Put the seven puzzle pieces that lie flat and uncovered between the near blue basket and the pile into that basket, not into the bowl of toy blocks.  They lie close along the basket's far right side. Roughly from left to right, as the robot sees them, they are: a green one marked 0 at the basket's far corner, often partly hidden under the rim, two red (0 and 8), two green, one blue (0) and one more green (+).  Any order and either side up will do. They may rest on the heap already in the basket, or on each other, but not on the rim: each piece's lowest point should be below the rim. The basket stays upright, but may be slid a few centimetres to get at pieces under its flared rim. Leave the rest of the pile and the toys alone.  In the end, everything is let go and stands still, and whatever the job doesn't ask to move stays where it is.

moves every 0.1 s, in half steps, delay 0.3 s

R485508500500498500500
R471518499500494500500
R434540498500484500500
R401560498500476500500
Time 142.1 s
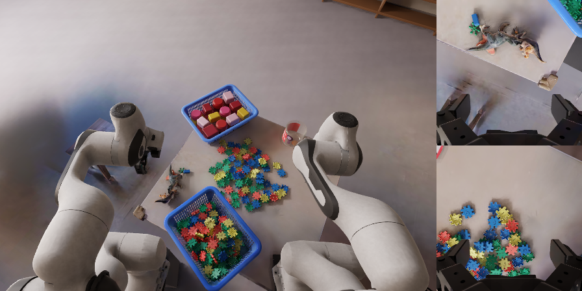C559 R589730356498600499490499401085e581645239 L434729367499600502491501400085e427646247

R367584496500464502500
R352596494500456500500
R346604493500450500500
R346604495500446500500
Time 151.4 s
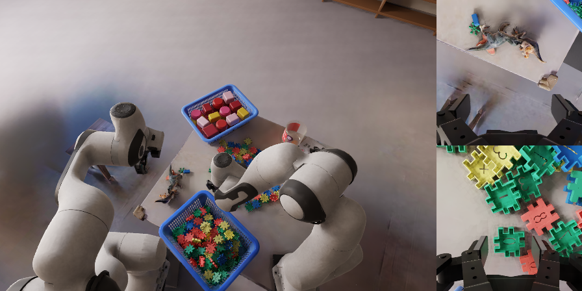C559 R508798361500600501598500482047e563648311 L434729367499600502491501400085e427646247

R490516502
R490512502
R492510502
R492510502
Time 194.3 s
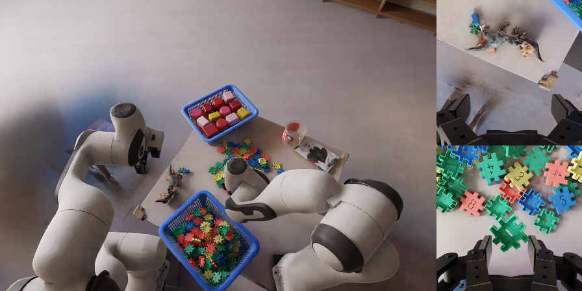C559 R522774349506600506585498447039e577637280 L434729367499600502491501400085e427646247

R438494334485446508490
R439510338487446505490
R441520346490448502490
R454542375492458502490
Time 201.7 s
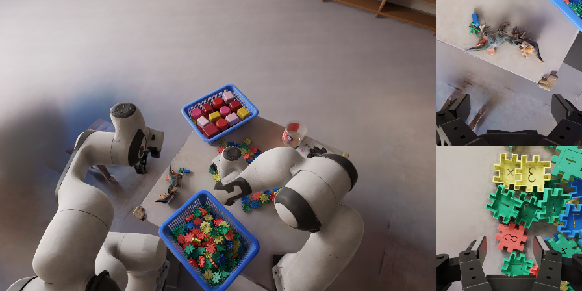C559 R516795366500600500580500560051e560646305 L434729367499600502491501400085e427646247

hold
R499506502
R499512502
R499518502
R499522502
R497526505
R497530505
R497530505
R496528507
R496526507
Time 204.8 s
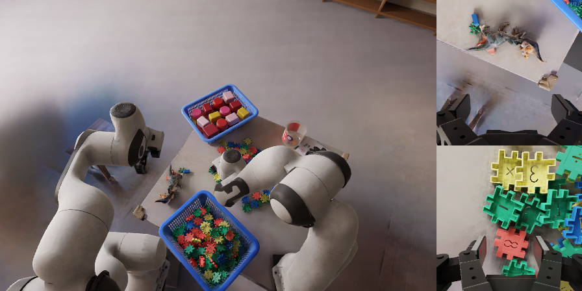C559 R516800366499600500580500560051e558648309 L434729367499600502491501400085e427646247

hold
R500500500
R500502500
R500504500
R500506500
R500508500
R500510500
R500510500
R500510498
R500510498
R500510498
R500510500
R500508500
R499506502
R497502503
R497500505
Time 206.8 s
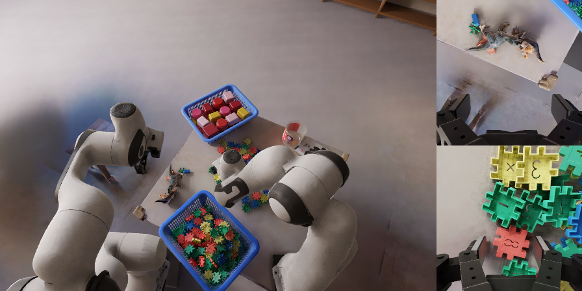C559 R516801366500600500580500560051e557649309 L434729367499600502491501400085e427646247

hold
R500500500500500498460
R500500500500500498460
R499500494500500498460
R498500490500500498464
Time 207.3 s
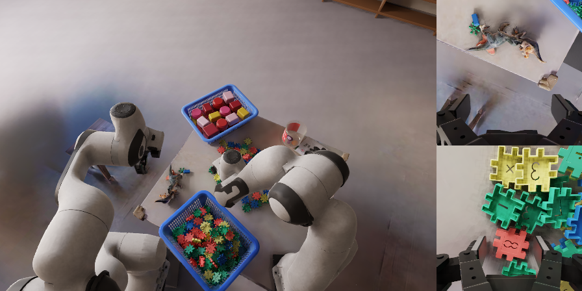C559 R516801366500600500580500560050e557649309 L434729367499600502491501400085e427646247

R501484487500500498463
R503468487500500498463
R511428495
R517390502501500496490
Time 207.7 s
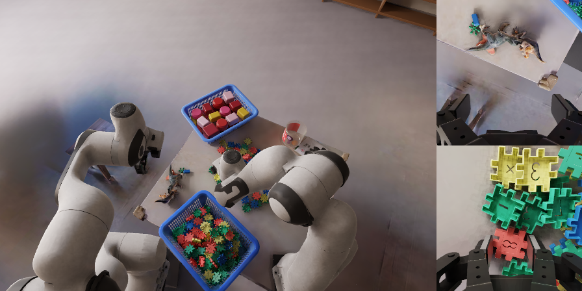C559 R516801366500600500580500560037e558648309 L434729367499600502491501400085e427646247

R524348506502500493490
R531322509504502493490
R531336476505504495490
R528362439503506495490
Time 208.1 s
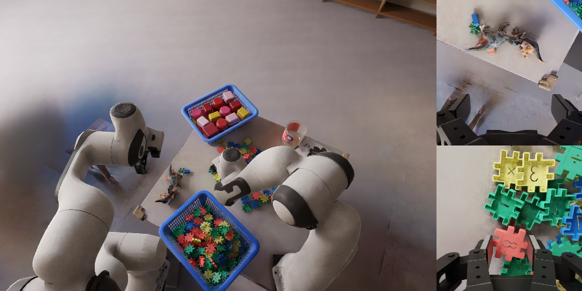C559 R516793367501600500579500562037e562645304 L434729367499600502491501400085e427646247

R519412386501506498490
R509452341
R500480312
R496490297498504500490
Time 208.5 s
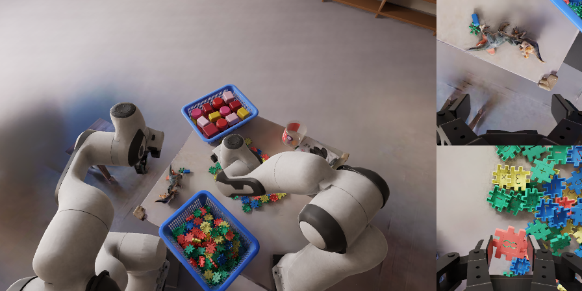C559 R517771365502600502579498561037e573639289 L434729367499600502491501400085e427646247

R496490297497504503490
R495486301495506505490
R497490307496506507490
R498494311497508505490
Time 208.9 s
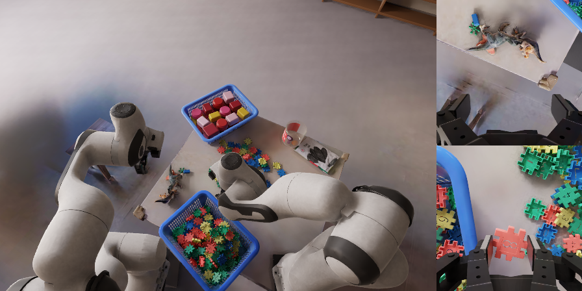C559 R515771340503600501578497562037e581637275 L434729367499600502491501400085e427646247

R504516336497508503490
R506536360498508500490
R511546404498506499490
R510550440496508501490
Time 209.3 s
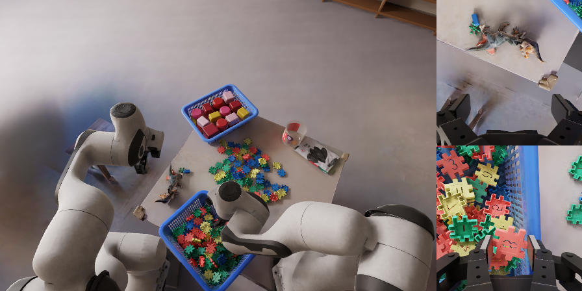C559 R512771314501600500578499563037e589637265 L434729367499600502491501400085e427646247

R506536466496508501490
R503526479494508501490
R499516482494508501517
R500508484496508501517
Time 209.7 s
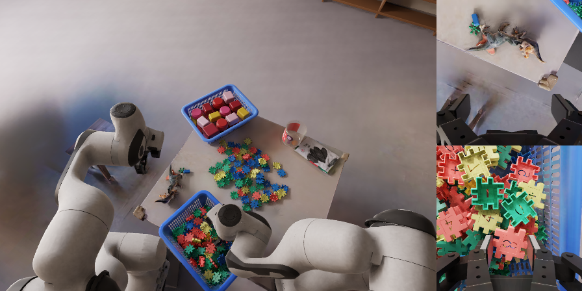C559 R513777304502600501578497563037e591637263 L434729367499600502491501400085e427646247

R500504484496508501517
R498502484496508501512
R498502484496506501500
R501502487
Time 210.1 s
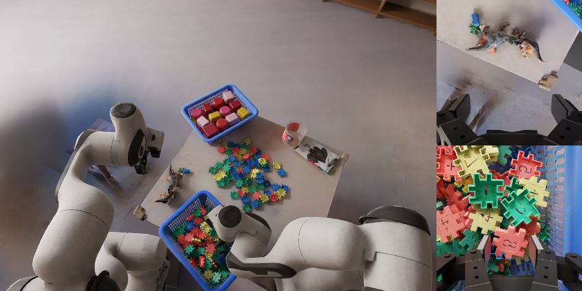C559 R513778304503600500578498562053e589637265 L434729367499600502491501400085e427646247

R502502491
R503502497
R504502501
R505502503
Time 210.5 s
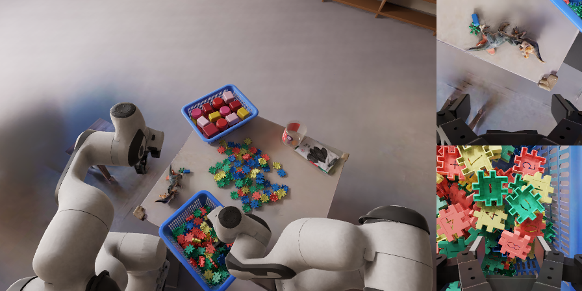C559 R513779302502600499580499561053e589637265 L434729367499600502491501400085e427646247

hold
hold
hold
hold
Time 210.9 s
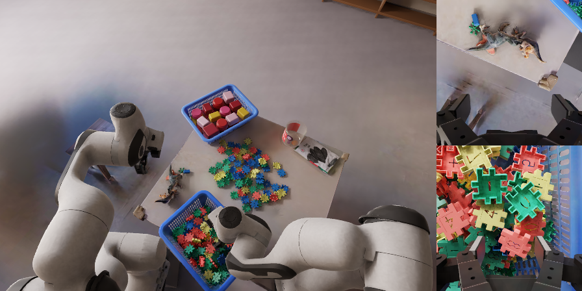C559 R513779302502600499580499560053e589637265 L434729367499600502491501400085e427646247

hold
R501482504500500500506
R504466509502502500506
R518438532502524500506
R533412556504546501500
R549412589505576503500
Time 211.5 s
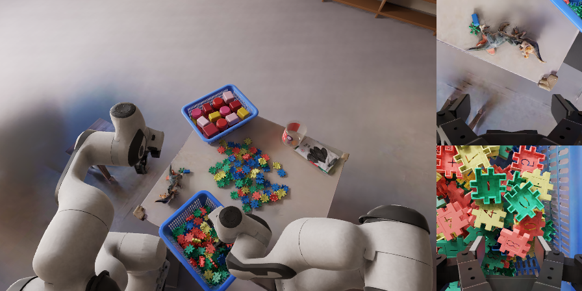C559 R513779302502600498580499559059e591637264 L434729367499600502491501400085e427646247

R566424613505596503500
R576450623501608504500
R580474622497612503500
R581504618494612501500
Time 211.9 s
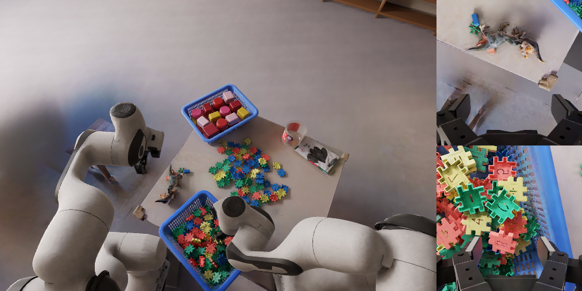C559 R517770310501600497595500533060e596639259 L434729367499600502491501400085e427646247

R578526614492612502500
R565568601496590499500
R551604588499568496500
R535626563502542491500
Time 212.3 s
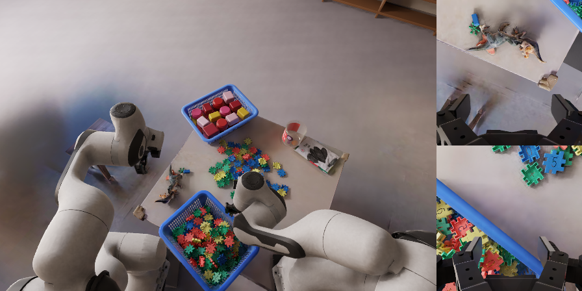C559 R529768328496600496597503476060e594639257 L434729367499600502491501400085e427646247

R523632542501524489500
R513612526501510487500
R504588517499504490500
R496558517500500494500
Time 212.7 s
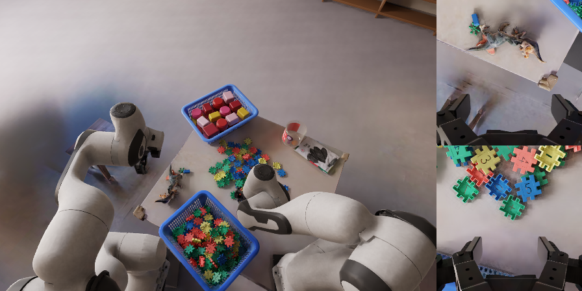C559 R536782339495600499586504450060e583637270 L434729367499600502491501400085e427646247

R493538520
R491524523
R494518524
R495514522
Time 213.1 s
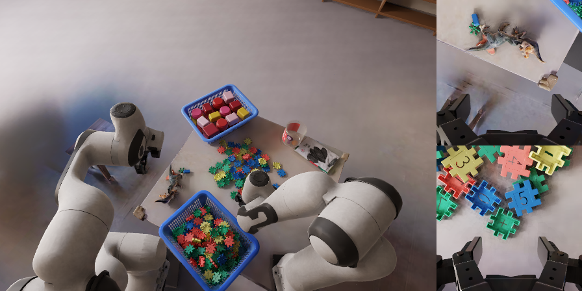C559 R538794339499600498586500449060e574638287 L434729367499600502491501400085e427646247

R495516522
R496516517
R496516516
R497514513
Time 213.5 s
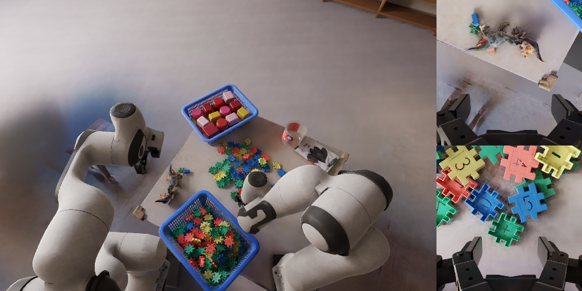C559 R538797340500600499586500449060e571639292 L434729367499600502491501400085e427646247

R497510511
R497506513
R498502515
R498500515
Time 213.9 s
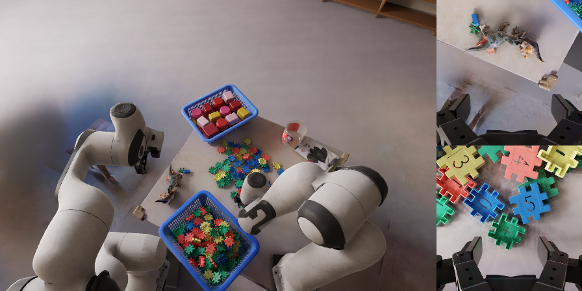C559 R537799340500600499586499449060e571640295 L434729367499600502491501400085e427646247

R498500517
R498500517
R500500515
R499502511
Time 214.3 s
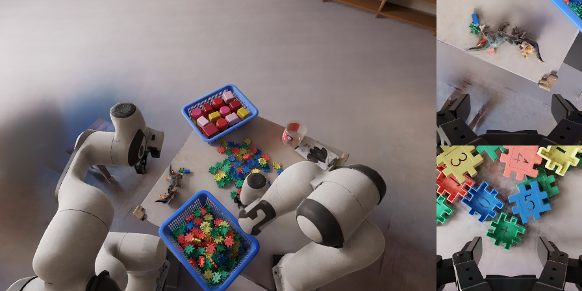C559 R537799340500600499586499449060e570640296 L434729367499600502491501400085e427646247

R499502504
hold
R497500497
R497498497
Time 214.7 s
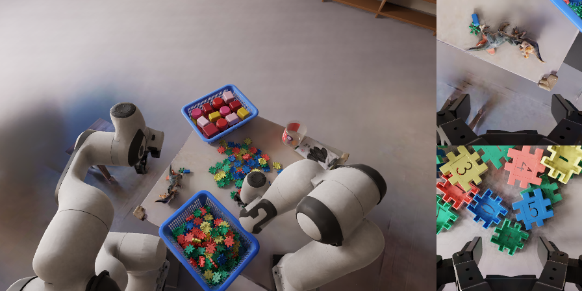C559 R537799342500600500586500449060e570640297 L434729367499600502491501400085e427646247

R497498497
R497498497
hold
hold
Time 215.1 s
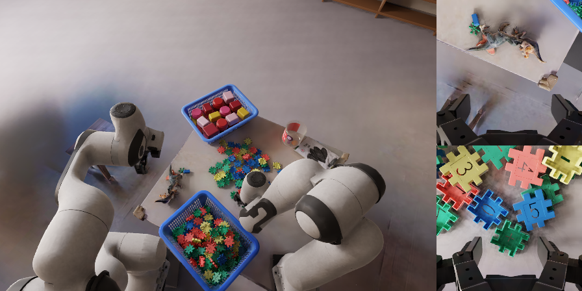C559 R537800342500600499586500449060e570641297 L434729367499600502491501400085e427646247

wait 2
R502500500
R502502501
R500506500
R502508500
R502510501
R504512501
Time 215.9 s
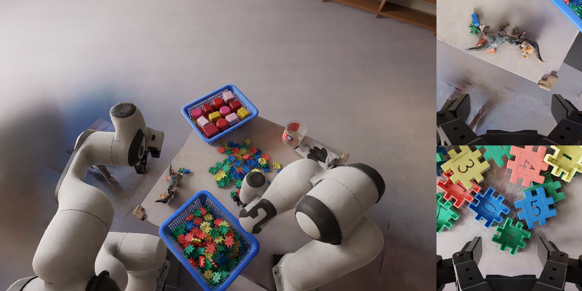C559 R537799342500600500586500449060e570641297 L434729367499600502491501400085e427646247

R506512500
R506510500
R506508500
R504506501
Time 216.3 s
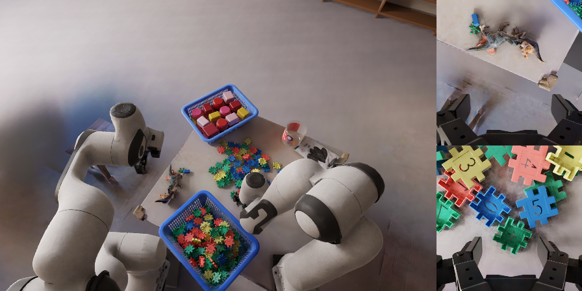C559 R536800342500600500586500449060e570641298 L434729367499600502491501400085e427646247

R505506503
R504506501
R502504500
hold
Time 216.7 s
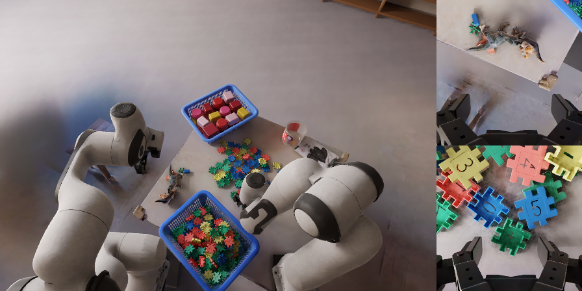C559 R537800342500600500586500449060e570641299 L434729367499600502491501400085e427646247

hold
R496500499
R496498501
hold
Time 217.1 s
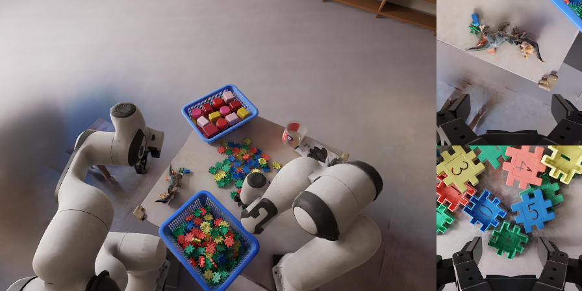C559 R538801342500600500586500448060e570641299 L434729367499600502491501400085e427646247

hold
hold
hold
hold
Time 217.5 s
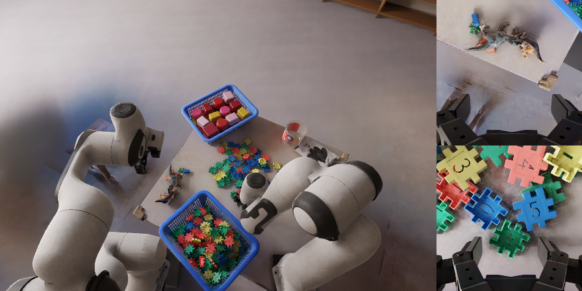C559 R537801342500600500586500449060e570641299 L434729367499600502491501400085e427646247

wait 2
R502500500500500500460
R502500501500500500460
R500500498500500500460
R498500492500500500460
R499484488500500500460
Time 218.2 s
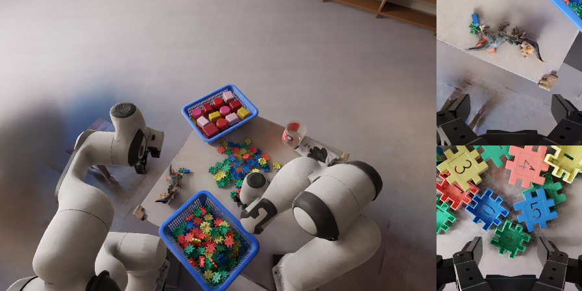C559 R537801342500600500586500449043e570641299 L434729367499600502491501400085e427646247

R503468487500502498460
R500426485505502495460
R502386485508500490490
R498344484513500484490
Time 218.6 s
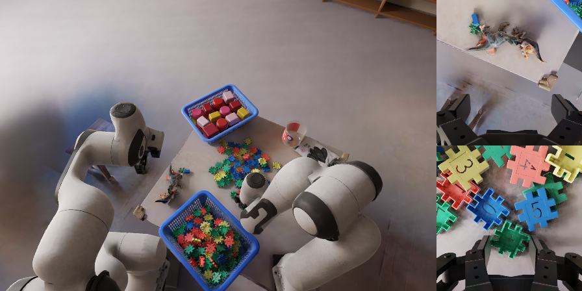C559 R536801341500600500586500448041e570641296 L434729367499600502491501400085e427646247

R494316477518504483490
R479326448518510489490
R463350421514516499490
R446402384504522509490
